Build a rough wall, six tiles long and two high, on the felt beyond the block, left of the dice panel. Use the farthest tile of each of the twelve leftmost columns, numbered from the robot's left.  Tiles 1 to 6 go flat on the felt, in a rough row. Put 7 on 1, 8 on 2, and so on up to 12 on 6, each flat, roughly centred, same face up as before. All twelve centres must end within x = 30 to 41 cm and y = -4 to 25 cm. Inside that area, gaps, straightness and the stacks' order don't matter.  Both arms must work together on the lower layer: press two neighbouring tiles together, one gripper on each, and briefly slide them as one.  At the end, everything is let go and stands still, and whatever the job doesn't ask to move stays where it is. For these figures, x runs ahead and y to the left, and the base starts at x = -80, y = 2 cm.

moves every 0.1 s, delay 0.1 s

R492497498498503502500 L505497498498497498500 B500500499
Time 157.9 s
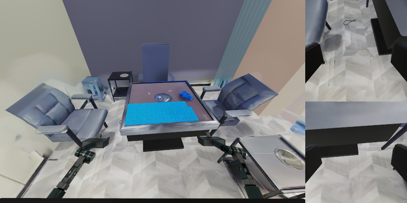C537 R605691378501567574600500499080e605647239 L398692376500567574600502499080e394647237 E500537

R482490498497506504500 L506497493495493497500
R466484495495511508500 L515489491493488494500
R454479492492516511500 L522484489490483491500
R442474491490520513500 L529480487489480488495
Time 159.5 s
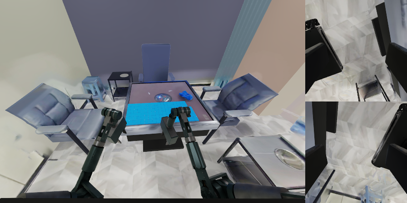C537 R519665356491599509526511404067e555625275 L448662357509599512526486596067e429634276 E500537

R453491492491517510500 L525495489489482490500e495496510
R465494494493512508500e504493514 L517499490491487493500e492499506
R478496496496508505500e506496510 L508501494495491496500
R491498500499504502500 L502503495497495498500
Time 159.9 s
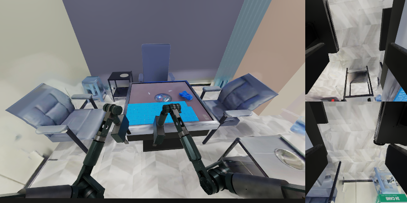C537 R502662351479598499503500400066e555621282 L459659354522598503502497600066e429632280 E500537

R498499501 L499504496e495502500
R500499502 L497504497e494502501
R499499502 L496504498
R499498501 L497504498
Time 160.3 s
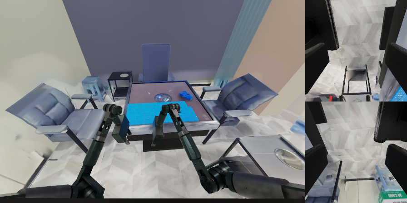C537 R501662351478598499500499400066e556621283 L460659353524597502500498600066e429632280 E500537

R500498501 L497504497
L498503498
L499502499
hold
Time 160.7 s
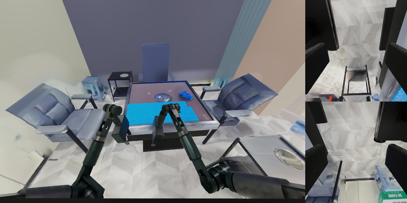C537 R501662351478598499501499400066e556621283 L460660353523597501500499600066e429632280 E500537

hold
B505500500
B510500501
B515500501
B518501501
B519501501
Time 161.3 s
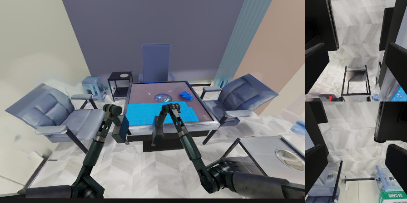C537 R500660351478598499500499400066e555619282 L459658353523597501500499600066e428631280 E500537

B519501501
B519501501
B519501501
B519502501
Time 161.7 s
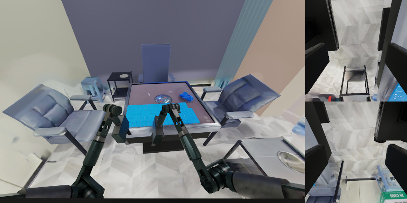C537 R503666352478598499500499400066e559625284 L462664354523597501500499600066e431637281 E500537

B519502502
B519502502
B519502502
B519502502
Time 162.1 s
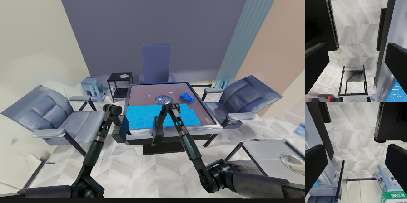C537 R498664351478598499499499400066e553624282 L457662353523597501501499600066e426635281 E500537

B519502501
B519502501
B519501502
B519501502
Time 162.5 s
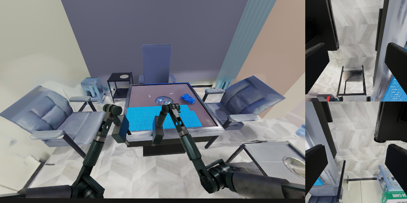C536 R498662357478598499501499400066e554621289 L457660359523597501500499600066e427633286 E500537

B519501502
B519502502
B519502502
B519502502
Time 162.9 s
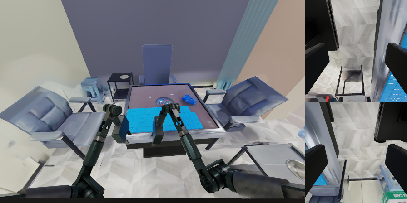C537 R498662351478598499499499400066e553621282 L457660353523597501501499600066e425632281 E500537

B519502501
B519502501
B519502501
B519502502
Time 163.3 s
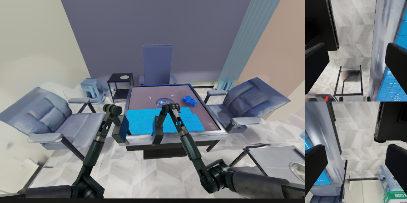C537 R499663349478598499501499400066e555622281 L458661350523597501499499600066e428633277 E500537

B519501502
B519501502
B519501502
B519502502
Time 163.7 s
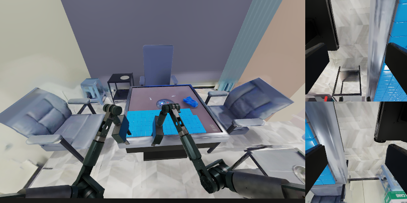C538 R503666355478598499502499400066e559626286 L462664356523597502499499600066e432637282 E500537

B519502502
B519502501
B519502501
B519502501
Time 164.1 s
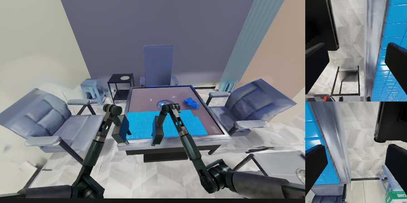C537 R500661352478598499502499400066e556620284 L458659353523597502498499600066e429632279 E500537

B519502502
B519502502
B519501502
B519501502
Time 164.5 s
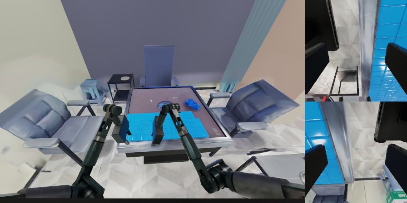C538 R498663353478598499501499400066e553622284 L457661354523597501500499600066e426634282 E500537

B520501502
B520502501
B520502501
B519502502
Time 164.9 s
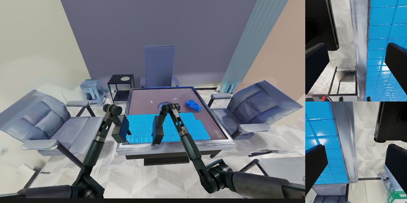C538 R499665349478598499500499400066e554624281 L457663351523597501500499600066e427636278 E500537

B519502502
B519502502
B519502502
B519502502
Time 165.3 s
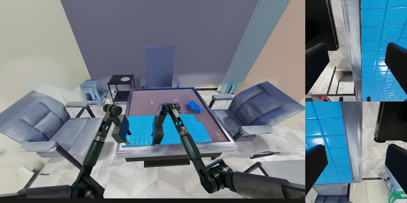C538 R501664352478598499500499400066e556623283 L460662354523597501500499600066e429634281 E500537

B519502502
B519501501
B519501501
B519501502
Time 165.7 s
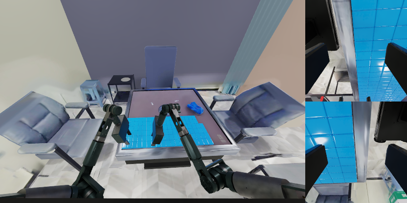C538 R497660349478598499502499400066e553619280 L456658350523597501499499600066e426630276 E500537

B519502502
B519502502
B519502502
B519502501
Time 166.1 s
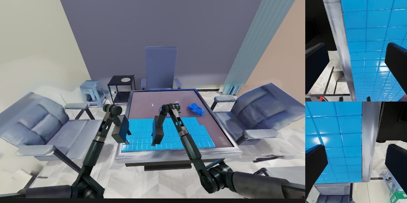C537 R501661352478598499501499400066e556621283 L459659354523597501500499600066e429632281 E500537

B519502502
B519502502
B519502502
B519501502
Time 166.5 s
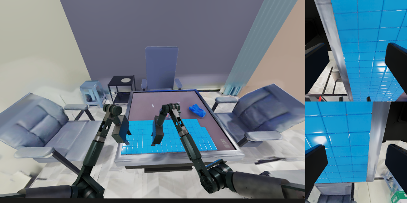C537 R499666352478598499500499400066e554625283 L458664354523597501501499600066e426636281 E500537

B519501502
B519501501
B519502501
B520502501
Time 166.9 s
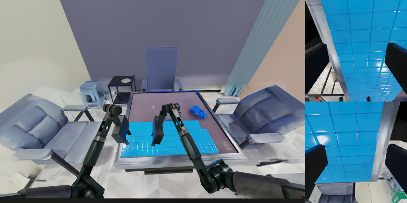C538 R498665349478598499501499400066e554624280 L457663350523597501499499600066e427636277 E500537

B520502502
B520502502
B519502502
B519502502
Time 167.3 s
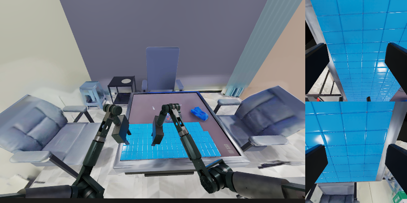C537 R498662352478598499501499400066e554622283 L457661353523597501499499600066e427633280 E500537

B519502502
B519501501
B519501501
B519501501
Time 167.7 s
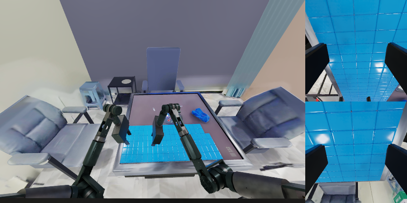C537 R501659356478598499501499400066e556618288 L459657358523597501499499600066e429630285 E500537

B519502502
B519502502
B519502502
B519502502
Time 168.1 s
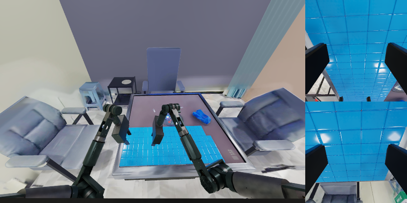C537 R499662353478598499500499400066e554621284 L458660355523597501500499600066e427632282 E500537

B519502501
B519502501
B519502502
B519501502
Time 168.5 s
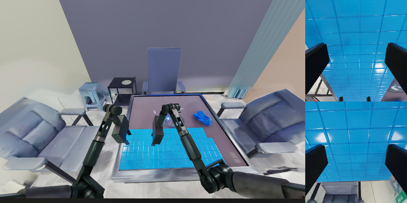C537 R501661353478598499500499400066e556620283 L460659354523597501501499600066e428631282 E500537

B519501502
B519501502
B520502502
B520502502
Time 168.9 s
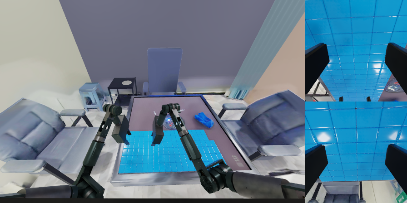C538 R501664356478598499500499400066e556623287 L460662357523597501500499600066e429634284 E500537

B520502501
B519502501
B519502501
B519502502
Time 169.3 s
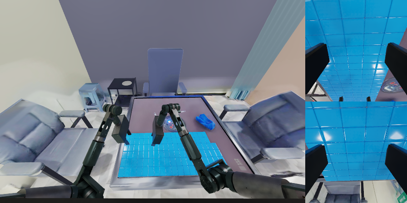C538 R500662349478598499499499400066e554622280 L458661351523597501501499600066e427633279 E500537

B519502502
B519501502
B519501502
B519501502
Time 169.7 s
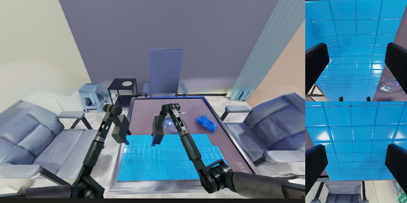C537 R499661351478598499501499400066e554620283 L458659353523597501500499600066e427631280 E500537

B519502502
B519502501
B519502501
B519502502
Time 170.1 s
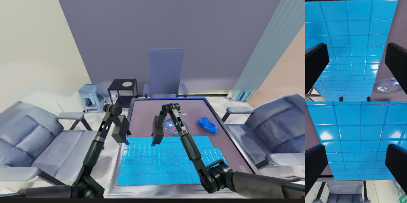C537 R499665349478598499501499400066e555624281 L458663350523597501499499600066e427635277 E500537

B519502502
B519502502
B519502502
B519501501
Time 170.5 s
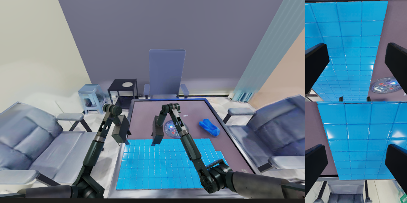C537 R500663352478598499500499400066e555622283 L459661353523597501500499600066e428633281 E500537

B519501501
B520501502
B520502502
B520502502
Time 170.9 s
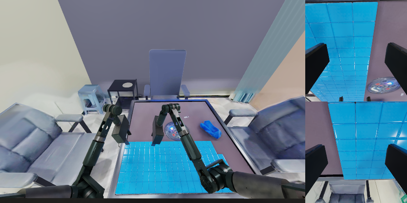C538 R501660351478598499500499400066e556620283 L459659353523597501500499600066e429631280 E500537

B519502502
B519502501
B519502501
B519502502
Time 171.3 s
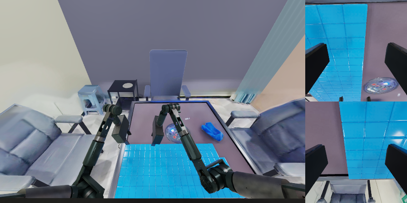C538 R499664352478598499501499400066e555623283 L458662353523597501499499600066e428635280 E500537

B519501502
B519501502
B519501502
B519502502
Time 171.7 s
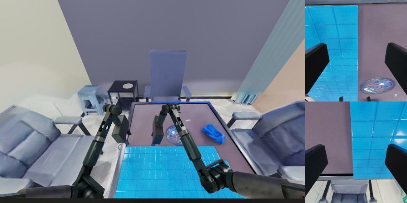C538 R500668350478598499500499400066e554627281 L458666352523597501501499600066e427638279 E500537

B519502501
B514502501
B509501501
hold
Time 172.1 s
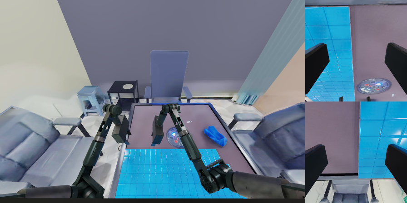C537 R500663352478598499500499400066e556622283 L459661354523597501500499600066e428633281 E500537

hold
hold
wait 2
R499505499 L499505499
R499509498 L498510498499500500500
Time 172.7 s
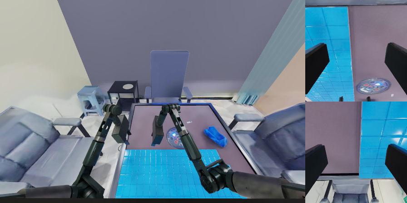C537 R500663352478597500500500400066e557623283 L459662353523597501500499600066e427634280 E500537

R499517496e515507503 L497521494e478509496
R498524494e520510503 L496530492499500501500e470513492
R502531494 L492535491
R500532493500501499500 L493534491
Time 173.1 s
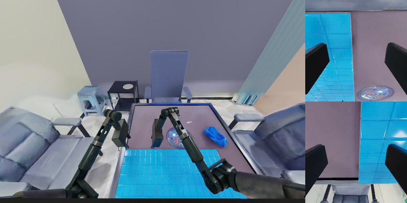C537 R499670351478597500500500400066e561625283 L457671351523597500499500600066e420637278 E500537

R499529492 L494528490e475510489
R498524492e518507503 L495523490e471508493
R499516494e521504509 L494517493
R503512498 L497511495
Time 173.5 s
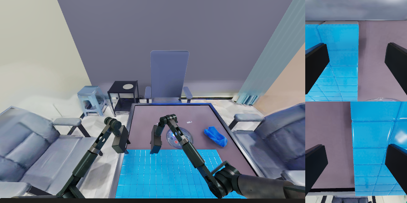C537 R499682347478598500499499400066e565628281 L455683347522598500500501600066e411641273 E500537

R501505500 L499505498e489501501
L500502499e490500503
hold
hold
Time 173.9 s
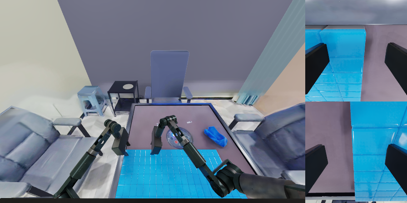C537 R499683347478598500499500400066e567629282 L455684346522597499500501600066e409642272 E500537

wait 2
R500505499 L501503501501500501500
R500510498 L502507502
R500510498 L501508500e488499504
R501507499e513500507 L499507500e484499505
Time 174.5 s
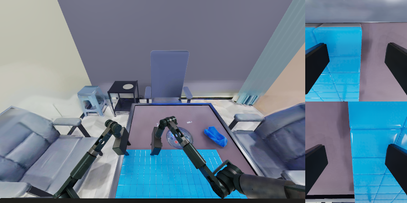C537 R499685347478598500499500400066e568629282 L456685347522598500500500600066e408642273 E500537

R502503503e514497513 L497504503
R504502508 L498501507
R502501511 L499501510
R500500500 L500500500500500500500 B500500500
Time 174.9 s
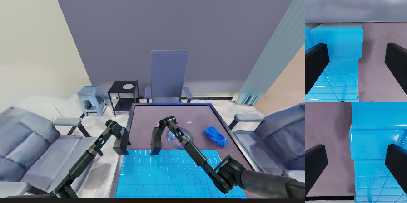C537 R498686348478597500499500400066e570628285 L456686348522598500500500600066e405641275 E500537

R500500500 L500500500500500500500
R500500497 L501504496
R500500496 L499502496
R500501498 L500501498
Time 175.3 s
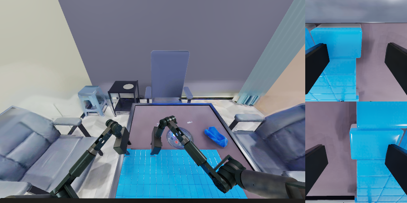C537 R499686348478598500499500400066e570628285 L457686349522597501500499600066e405641275 E500537

hold
hold
R501497500 L500497499
R501493501 L499494498
R500493500 L499493498
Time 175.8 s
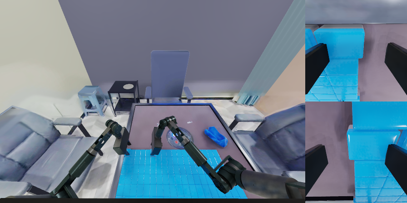C537 R499685348478598500499499400066e571628285 L456685348522598501500499600066e404641275 E500537

R500493498e509498507 L499493498499501500500e491497506
R500496497e512499508 L500496498e489497506
R503500500 L498500499
hold
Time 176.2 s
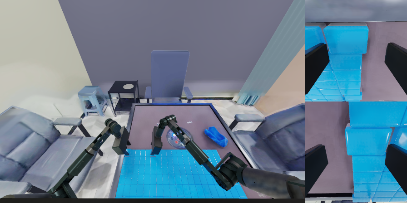C537 R499684347478598500499499400066e573628287 L456683347522598499501501600066e402640276 E500537

hold
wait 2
R499500503500501501500 L500501503500499501500
R498500506 L500502506
R499505503 L501505504
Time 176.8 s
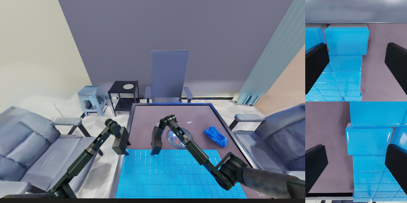C537 R499684348478598500499500400066e574628287 L456684347521598499500501600066e402640276 E500537

R500508501 L500507502
R501508500e508498506 L500507500e492500500
R501506499e509498507 L499507500e491500500
R503504505 L498505502
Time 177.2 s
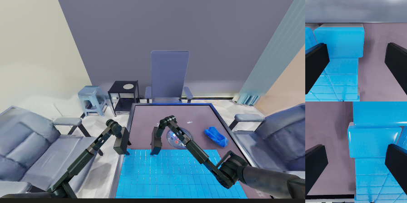C537 R498686348477597500498500400066e574627288 L457686348522598500500500600066e401640277 E500537

R502501507 L499501505
R501500511 L499500509
R501501514 L499501511
R501501514e501489514 L499500512
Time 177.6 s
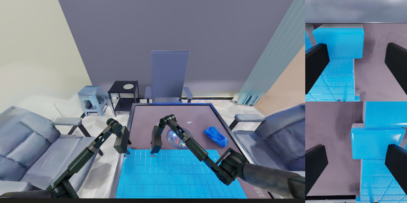C537 R499686351477597500498500400066e575625291 L457686351522598499500501600066e401639279 E500537

R501500514e501488514 L500500512
R502496511 L500500512e495494510
R501492506 L499500511e494494510
R501492492 L498496508
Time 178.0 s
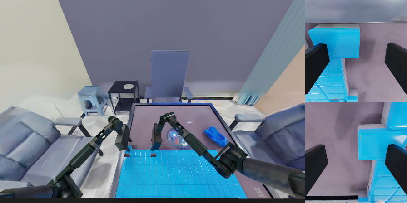C537 R499685356478597500498500400066e575622294 L457686355522598499500501600066e401637283 E500537

R502493479 L500492505
R502498478 L499492491
R502502482e512507496 L497492478
R501502491e509502501 L498498477
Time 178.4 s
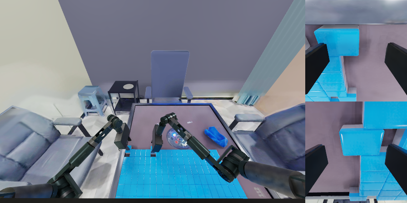C537 R500683349477597500498500400066e578625292 L456683353521598500500500600066e400637283 E500537

R502501499 L499502481
L499502490
L499501497
hold
